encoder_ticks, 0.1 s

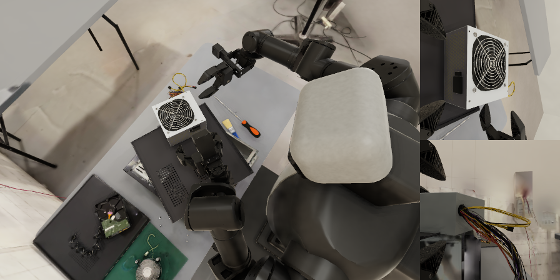R joints -42 -35 26 -44 -72 74 65, 500 -173 216, 28 96 1, 1 0 -100, 92. L joints 1 9 -21 -150 40 86 31, 392 0 243, 72 -39 -57, -48 -88 0, 92. Camera 179 203 985, 20 -29 -93, -82 -57 0
1567,1654,2348,1548,1232,2892,2786,92,2054,2149,1808,346,2499,3027,2404,92

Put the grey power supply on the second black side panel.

1553,1658,2377,1563,1214,2880,2779,92,2054,2149,1808,346,2499,3027,2404,92
